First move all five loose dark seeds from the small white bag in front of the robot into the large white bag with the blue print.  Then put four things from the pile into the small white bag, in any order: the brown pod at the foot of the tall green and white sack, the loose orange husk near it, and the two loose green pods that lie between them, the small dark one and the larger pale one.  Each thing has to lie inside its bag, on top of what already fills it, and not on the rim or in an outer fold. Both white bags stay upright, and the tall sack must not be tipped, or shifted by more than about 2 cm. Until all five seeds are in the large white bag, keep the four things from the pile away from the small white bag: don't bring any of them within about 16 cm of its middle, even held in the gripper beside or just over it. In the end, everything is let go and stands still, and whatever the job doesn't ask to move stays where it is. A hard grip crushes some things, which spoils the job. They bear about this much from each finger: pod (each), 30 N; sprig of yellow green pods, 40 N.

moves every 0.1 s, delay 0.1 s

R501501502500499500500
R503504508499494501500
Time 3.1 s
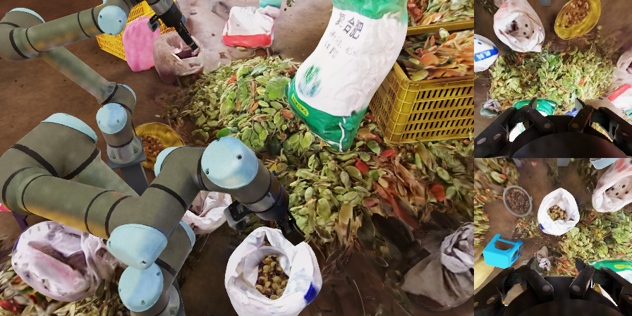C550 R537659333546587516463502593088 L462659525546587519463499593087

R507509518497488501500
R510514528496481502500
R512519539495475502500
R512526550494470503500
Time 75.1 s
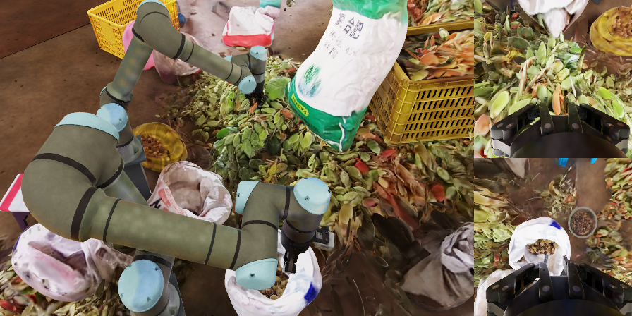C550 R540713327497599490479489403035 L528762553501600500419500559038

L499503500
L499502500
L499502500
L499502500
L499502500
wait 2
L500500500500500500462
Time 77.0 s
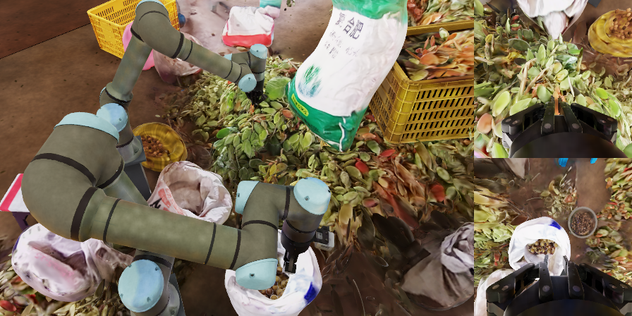C550 R540713327497599490479489403035 L528758553499600500420500559008

L489451485500510500492
L484458478500516499492
L477463471500522500492
L476462470500521499492
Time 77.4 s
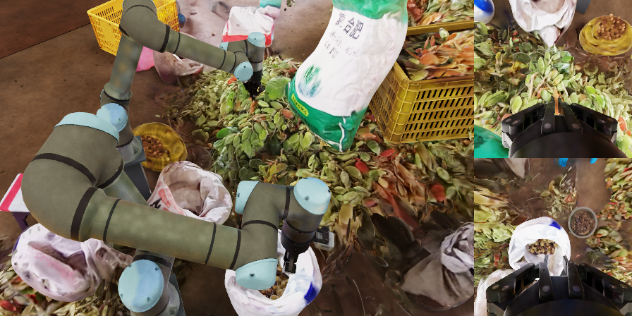C550 R540713327497599490479489403035 L523742547500600500428500570008

L475462469500521500492
L475462469500521500492
L484475480500513500492
L493488491500506499492
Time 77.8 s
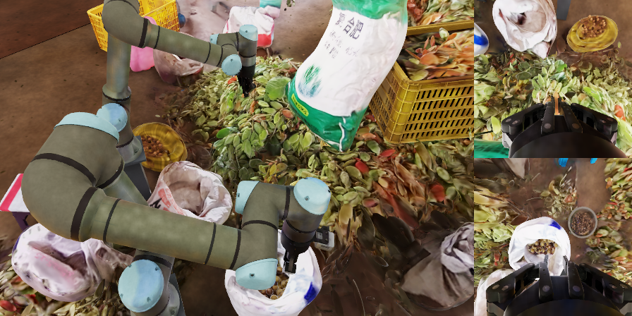C550 R540713327497599490479489403035 L514729537499600500449500586008

hold
hold
hold
hold
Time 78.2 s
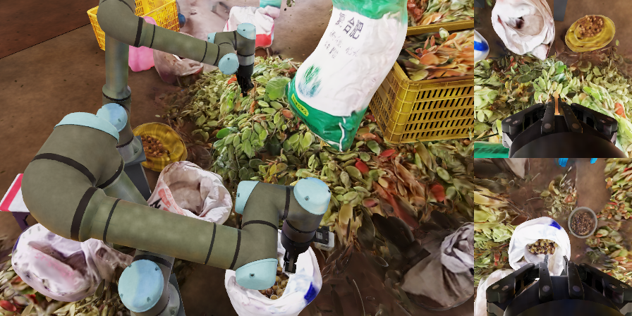C550 R540713327497599490479489403035 L513728536500600500451500587008

hold
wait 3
L501504494500502500492
L502516478500508500492
L502533455500518500492
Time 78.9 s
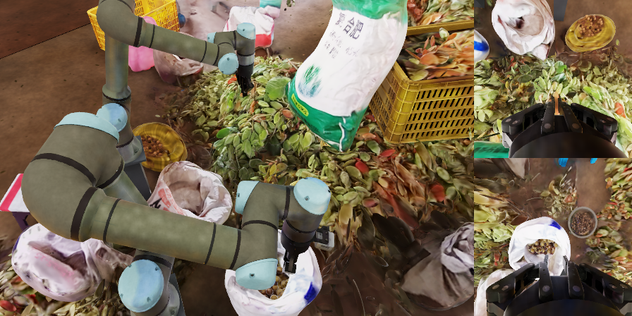C550 R540713327497599490479489403035 L513729535500600500452500588008

L499549431500528501492
L491560414500536501492
L478569401500542501492
L462572398500546500492
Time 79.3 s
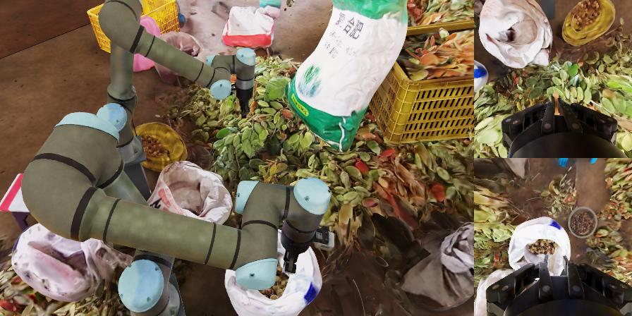C550 R540713327497599490479489403035 L512746510500600500486500599008

L446571400500549500492
L432565409500551500492
L422558422500551500492
L417548438500549500492
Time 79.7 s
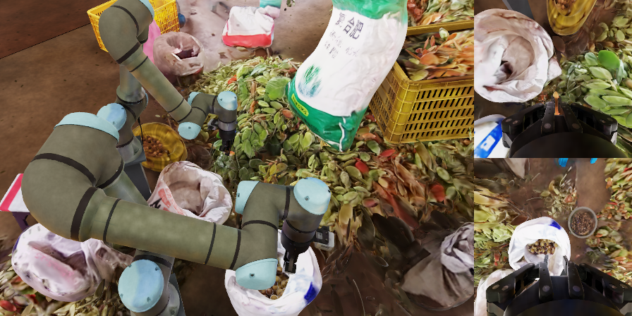C550 R540713327497599490479489403035 L491771475500600500546500589008

L418538455500546500493
L425528471501541500493
L437520483501534500493
L451513491501526500493
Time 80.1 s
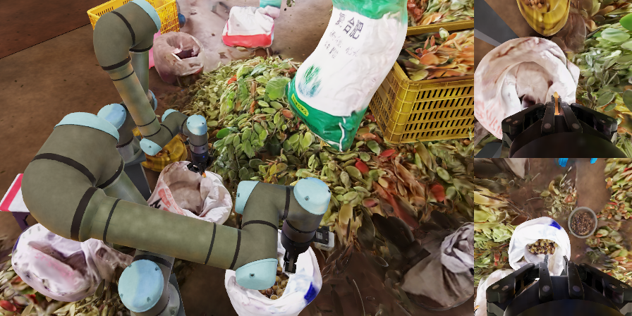C550 R540713327497599490479489403035 L463784459500600500587500550008

L470507496500516501493
L487503499500507501493
L497501500
hold
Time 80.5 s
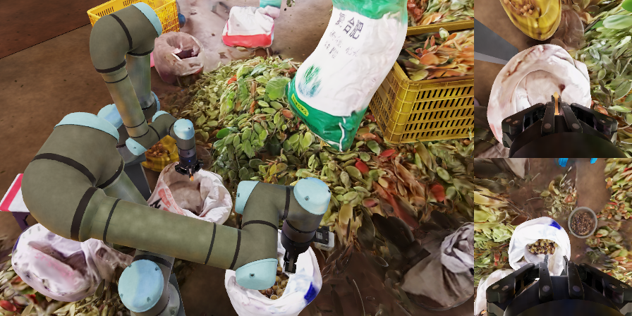C550 R540713327497599490479489403035 L453786458500600500594500533008

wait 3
L501503499
L503511498
L506523496
L506535496
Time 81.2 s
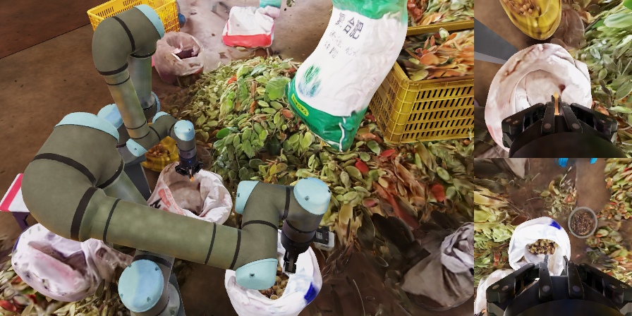C550 R540713327497599490479489403035 L453789457500600500594500533008

L505544497
L502549500500501500493
L499549502
L496544505
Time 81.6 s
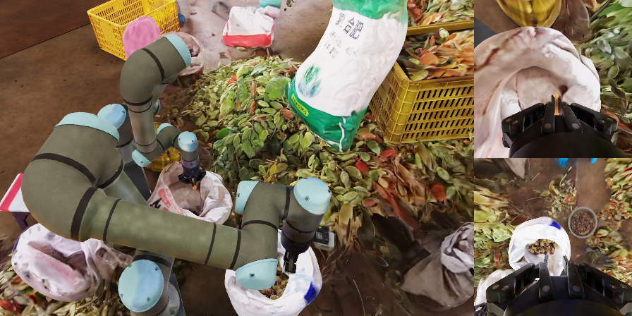C550 R540713327497599490479489403035 L455804457500600500595500532008

L494536505
L495523504
L498511502
L500502500
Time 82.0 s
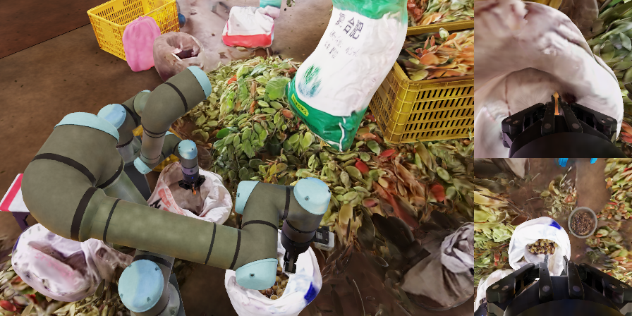C550 R540713327497599490479489403035 L453816458499600500595500532008

hold
hold
hold
L500500500500500500519
L500499500500500500519
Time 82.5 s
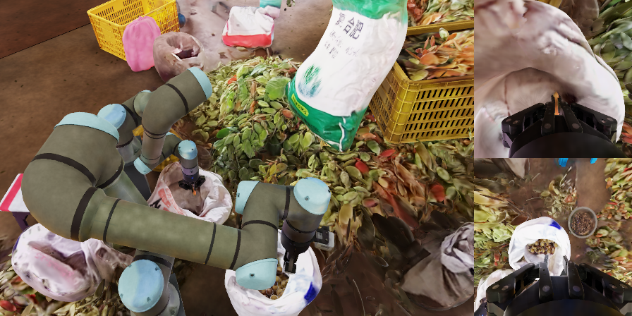C550 R540713327497599490479489403035 L453816458500600500595500532008

L500499500500500500519
L500498500500500500509
L500481500
L500463500
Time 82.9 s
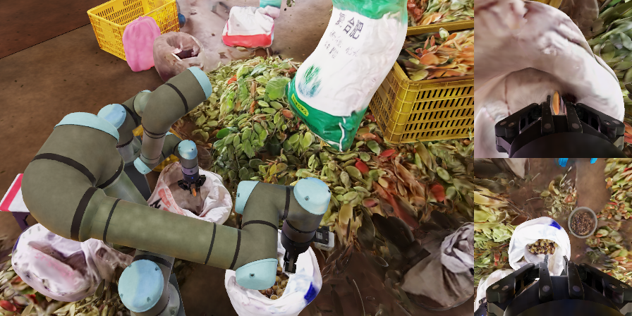C550 R540713327497599490479489403035 L453816458499600500595500532027

L503444502
L505439505
L516443518499499497521
L525451529499497495521
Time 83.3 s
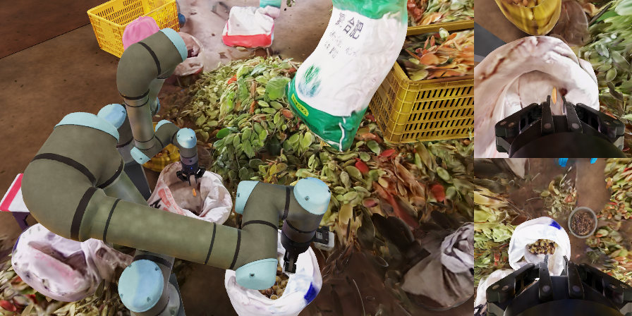C550 R540713327497599490479489403035 L454797460500600500595500532027

L533460540499496494520
L535462541499496495508
L536465543499496495500
L536465543499496495500
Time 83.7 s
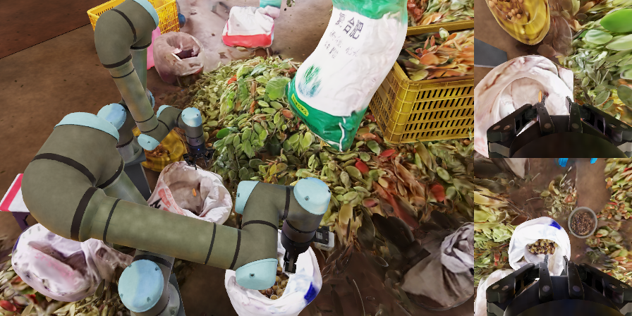C550 R540713327497599490479489403035 L465782473506600499593495536047

L536465543499496495500
L536465543499496495500
L536464542499496495500
L536464542499496495500
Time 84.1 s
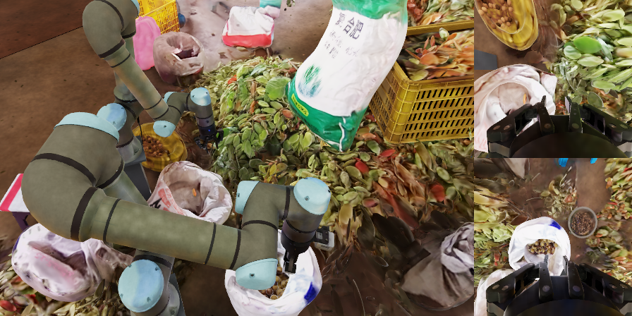C550 R540713327497599490479489403035 L478769489512599498591490541047

L536464543499496495500
L536464543499496494500
L535465543499496494500
L535464543499496494500
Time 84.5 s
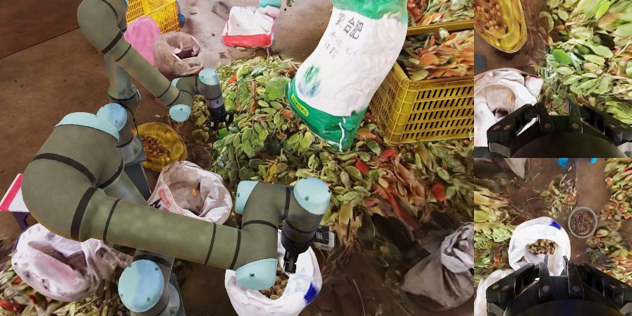C550 R540713327497599490479489403035 L491757504519598498587484546047

L536465544499496495500
L536465543499496495500
L536465543499496495500
L535465543499496495500
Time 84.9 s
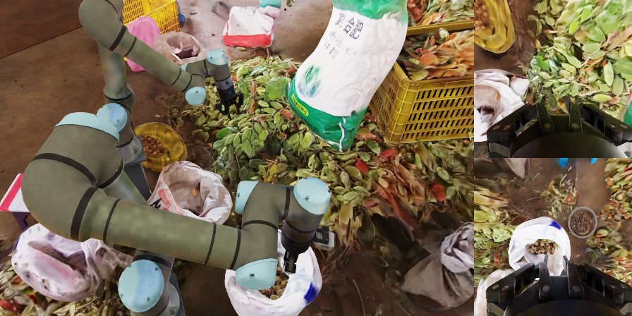C550 R540713327497599490479489403035 L504744520526597498584479551047

L535466543499496495500
L535466543499496495500
L522478528499497497500
L509490512
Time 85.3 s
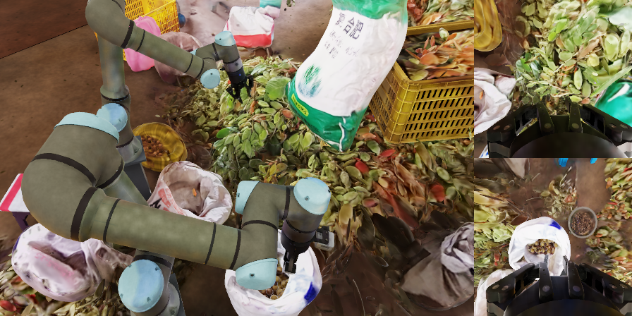C550 R540713327497599490479489403035 L517731535532595498580474555047

hold
hold
hold
L506505506
L521517519
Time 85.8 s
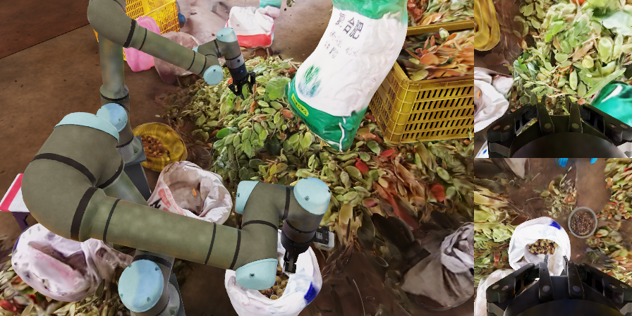C550 R540713327497599490479489403035 L518730536532595498579474556047

L539533537
L547546548
L542549549
L528538536
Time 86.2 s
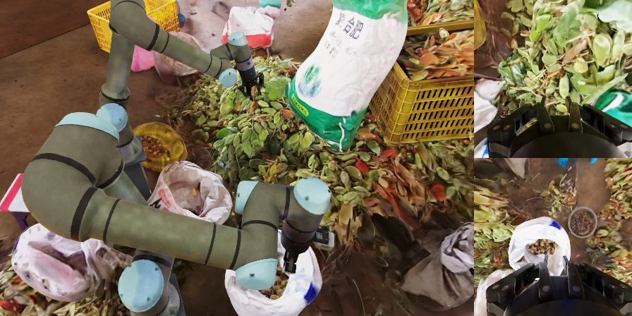C550 R540713327497599490479489403035 L531742549532595498579474556047

L513519518
L504505505
hold
hold
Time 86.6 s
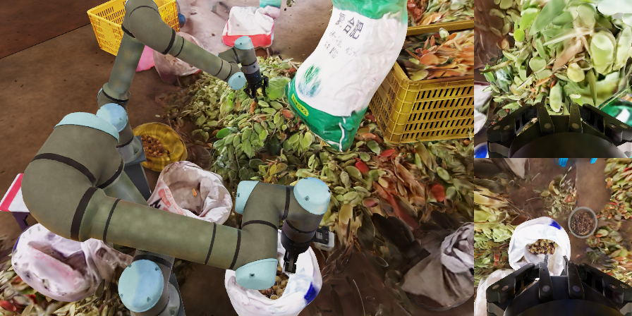C550 R540713327497599490479489403035 L536749556532595498579474556047

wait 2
L503510500
L509528499
L512535499
L508523499
L503507500
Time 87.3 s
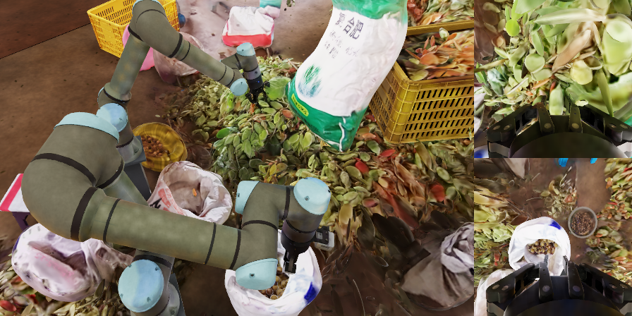C550 R540713327497599490479489403035 L539758556532595498579474556047

hold
hold
hold
L500500499500500500487
L500500499500500500487
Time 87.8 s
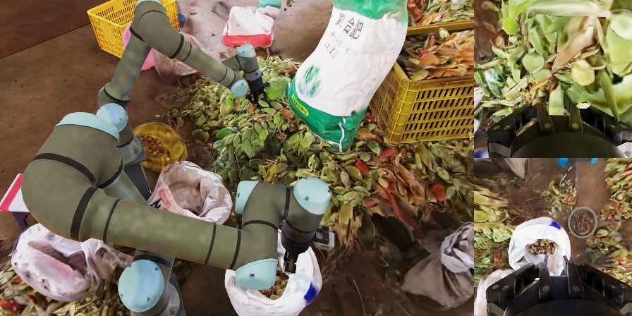C550 R540713327497599490479489403035 L539759556532595498579474556047

L500500499500500500488
hold
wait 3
L500499500500500500495
L500499500500500500495
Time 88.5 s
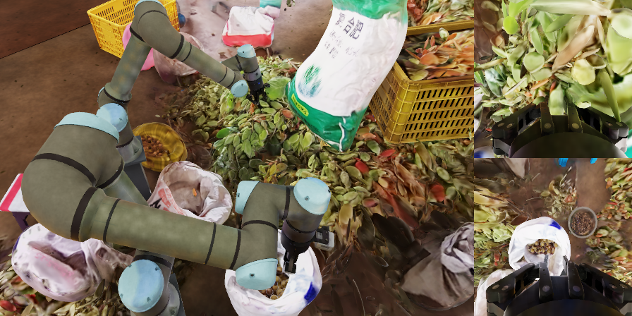C550 R540713327497599490479489403035 L539759555532595498579474556035

L500499500500500500495
hold
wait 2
L500500500500500500505
L500500500500500500505
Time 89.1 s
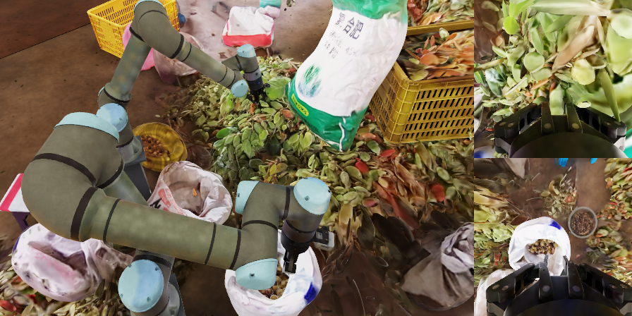C550 R540713327497599490479489403035 L539759555532595498579474556030

L500500500500500500505
hold
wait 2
L500500500500500500494
L500500500500500500494
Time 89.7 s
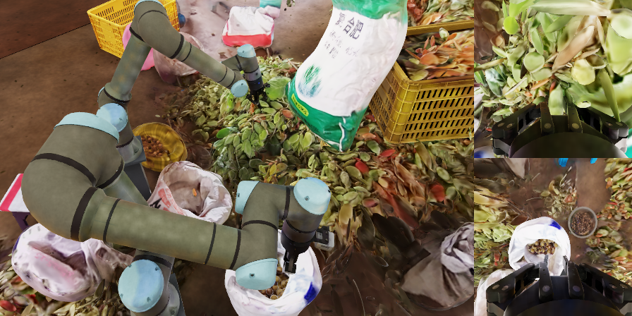C550 R540713327497599490479489403035 L539759555532595498579474556035

L500500500500500500494
hold
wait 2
L498489501
L495478501
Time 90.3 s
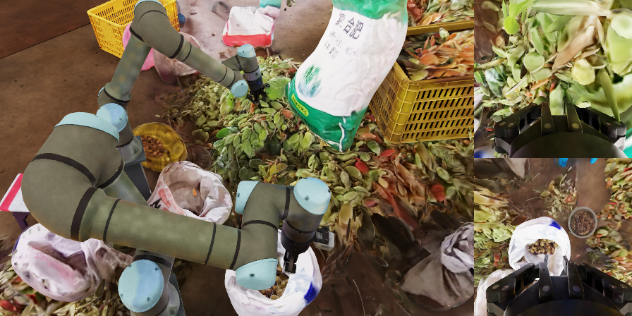C550 R540713327497599490479489403035 L539759555532595498579475556030

L491462497500501500500
L489454494500503500500
L481457483500510500500
L475466475500517501500
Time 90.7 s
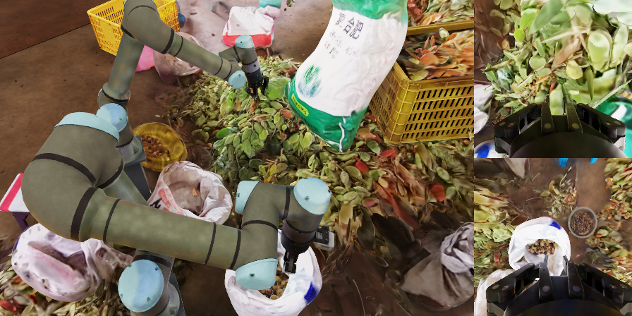C550 R540713327497599490479489403035 L535745554532595497581475554030

L468471468500521501500
L468470467499521501500
L467469465499520500500
L467470465499521501500
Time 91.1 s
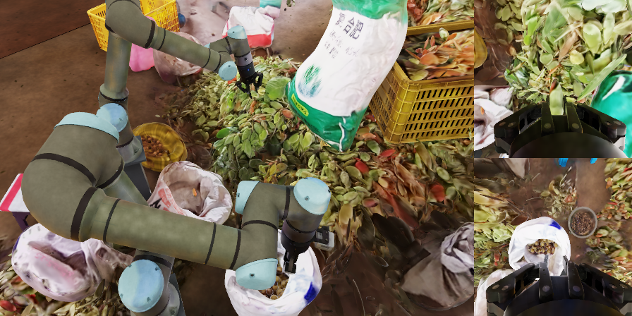C550 R540713327497599490479489403035 L525734543529595489591476532030

L478481477500513501500
L491492491500506500500
hold
hold
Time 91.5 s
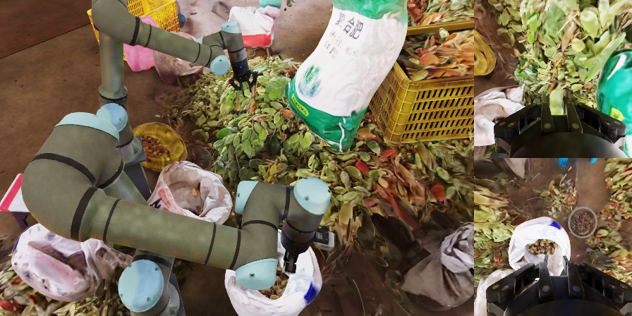C550 R540713327497599490479489403035 L518727536527595485595476519030

hold
hold
L500507491500502501500
L501523466500509501500
L499546430499520501500
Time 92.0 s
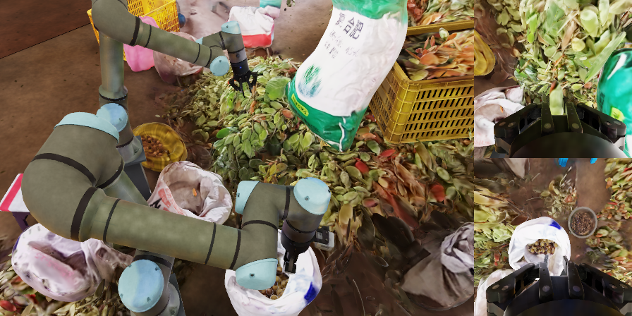C550 R540713327497599490479489403035 L518729534526595484596476517030

L491566397499530501500
L474578375499537502500
L477553414500526502500
L462554412500529502500
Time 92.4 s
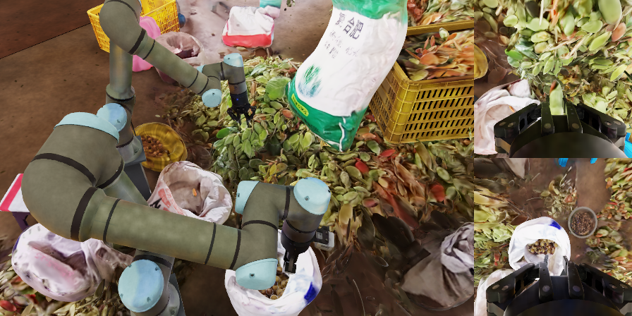C550 R540713327497599490479489403035 L513751498517595475596478482029

L442558405499534501500
L446552416499530502500
L436544429499529501500
L424541434499532501500
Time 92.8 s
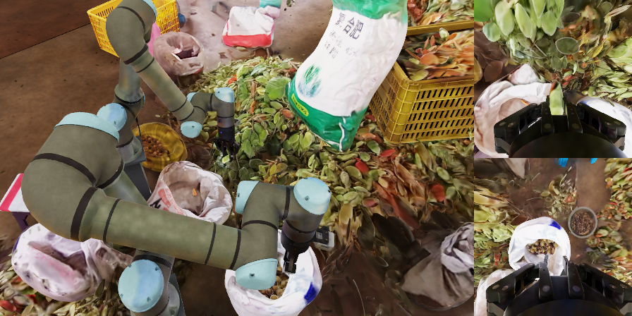C550 R540713327497599490479489403035 L495769469506595470584479449029

L393549424498541502500
L405534449498535502500
L424523470499527502500
L452513484500518501500
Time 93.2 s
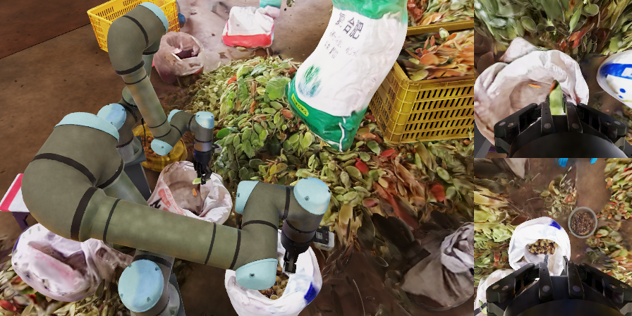C550 R540713327497599490479489403035 L462784447490595469555479419029

L479505494500508501500
L494501498
hold
hold
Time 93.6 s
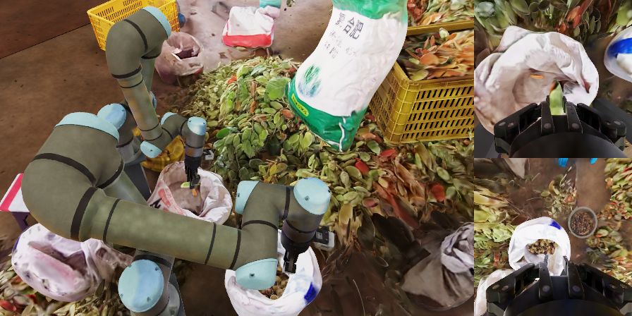C550 R540713327497599490479489403035 L454786444486594470545480413029

hold
L501504498
L502514493
L502528487
L500541483
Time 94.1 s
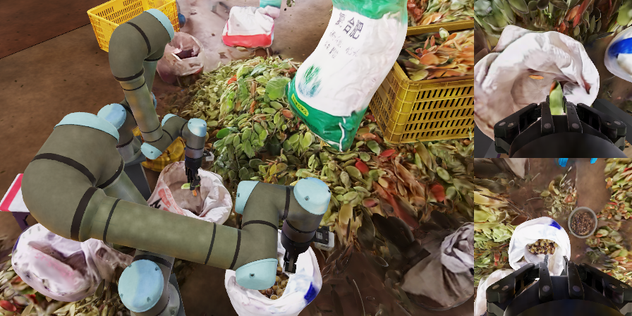C550 R540713327497599490479489403035 L454789443486594470545479413029

L496548482
L492551484
L489548487
L489540492
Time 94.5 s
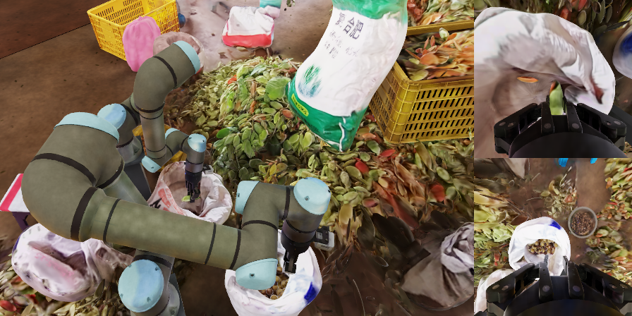C550 R540713327497599490479489403035 L452805436486594470545479413029

L491526495
L496512498
L499503499
hold
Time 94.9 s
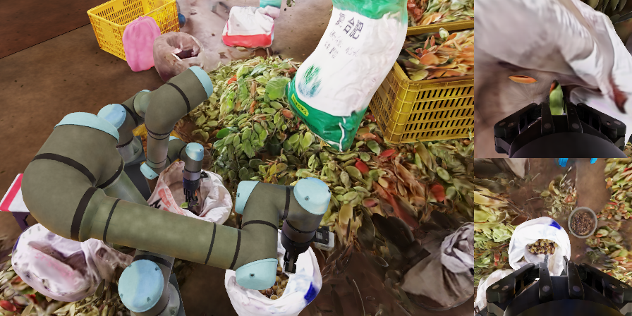C550 R540713327497599490479489403035 L450814435486594470545479413029

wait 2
L500500500500500499507
L500499500500500499507
L500499500500500500507
L500499501
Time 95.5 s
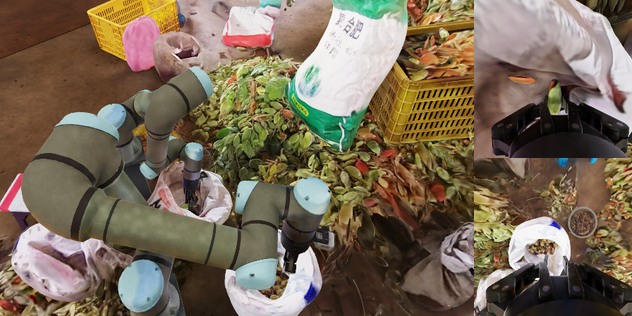C550 R540713327497599490479489403035 L450814435487595470545479413036

L503482505
L505466511
L509449517
L511445520
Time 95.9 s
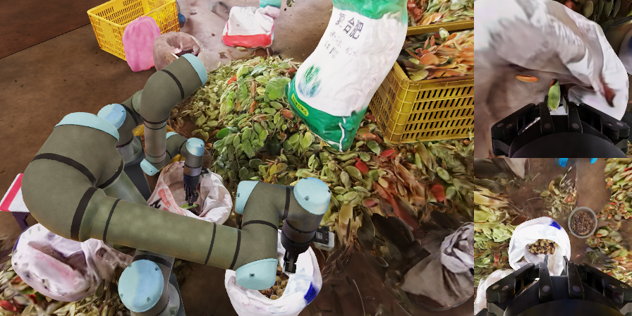C550 R540713327497599490479489403035 L451806437486595471545480413037

L515451523500495499513
L517462524500491499513
L524470529500484499512
L530469534500481498500
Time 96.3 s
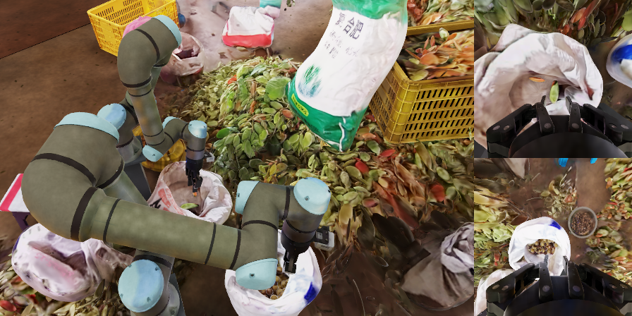C550 R540713327497599490479489403035 L456790446488595470551480417049

L535467539500478498500
L536467540500478498500
L537466541500478498500
L536467541501478498500
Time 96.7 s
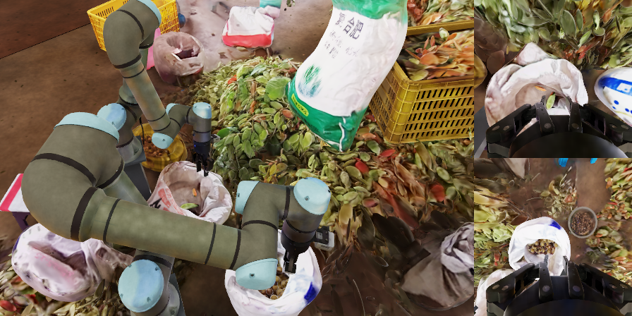C550 R540713327497599490479489403035 L468778459499595468571478433049

L536466541501479498500
L536467541500478498500
L537466541500478498500
L536467541500478499500
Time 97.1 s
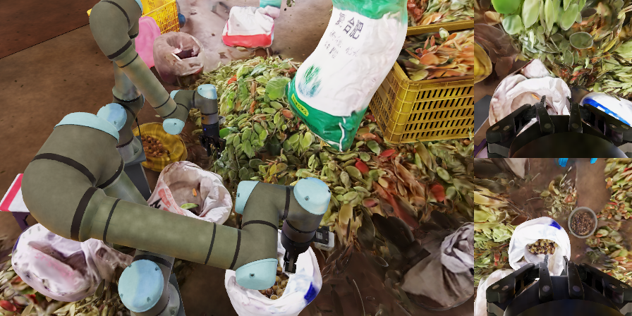C550 R540713327497599490479489403035 L481766474509595469586477455049

L536466541501478499500
L535467542500478498500
L536466541501478498500
L536466542500478498500
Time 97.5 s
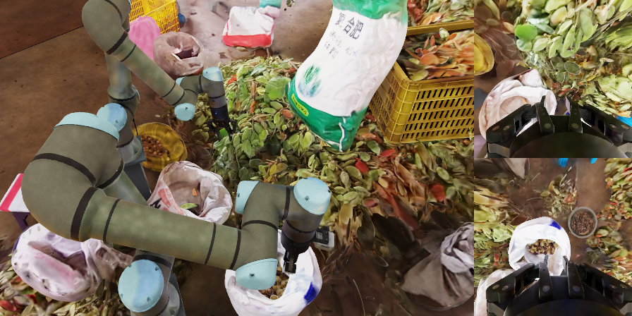C550 R540713327497599490479489403035 L494754489519595474595476480049

L536466541501478498500
L535467542500478498500
L536467541500478499500
L536467542500478499500
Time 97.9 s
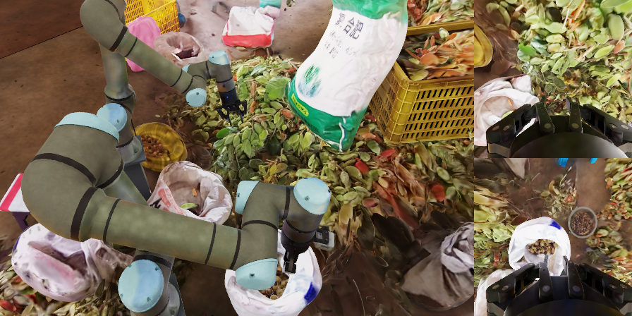C550 R540713327497599490479489403035 L507742504527594480596474507049

L536468542501478499500
L535468542501478498500
L536468542500478498500
L535468542500478498500
